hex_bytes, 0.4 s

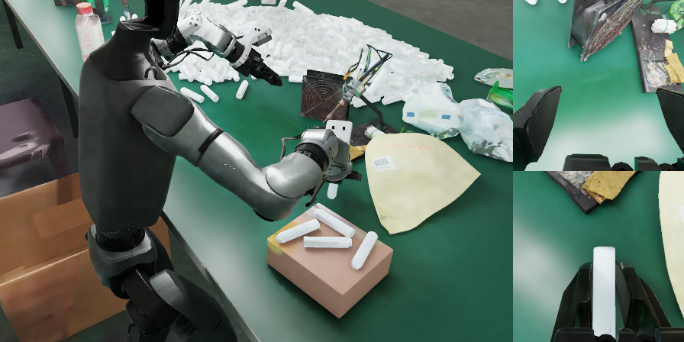R 164 637 810, 19 74 65, 97 -2 -26, 17. L 36 564 1082, 74 66 10, 36 -28 -89, 80. Camera 693, 0 61 79, 100 0 0

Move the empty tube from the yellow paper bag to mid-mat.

8287F88089CC8AA601F537EF8DE81970178D87000F
